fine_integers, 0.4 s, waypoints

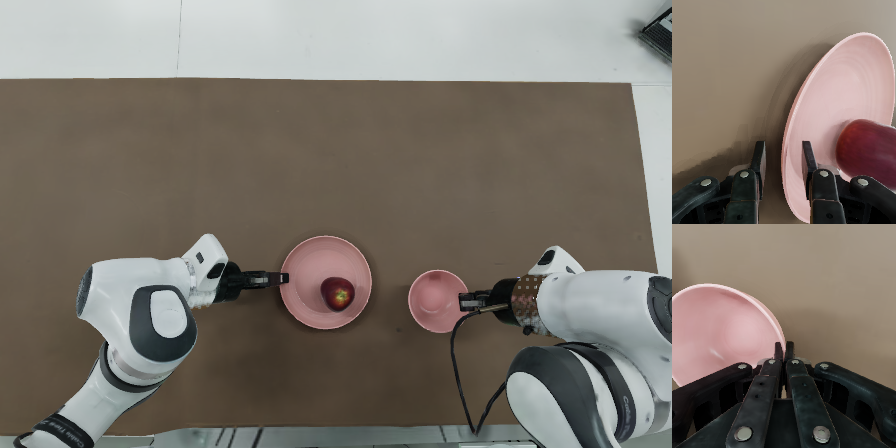R 426 -262 93, -2 22 -98, 8 -97 -22, 4. L 463 114 33, 5 -65 -76, 3 -76 65, 29. Camera 469 5 759, 15 -2 -99, 0 -100 2
42647,-26203,9267,-29175,-1159,205,380,46337,11403,3313,24277,587,421,2894

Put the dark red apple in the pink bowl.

42640,-26215,9264,-29175,-1148,211,11,45238,9221,8667,26229,-2079,227,4599
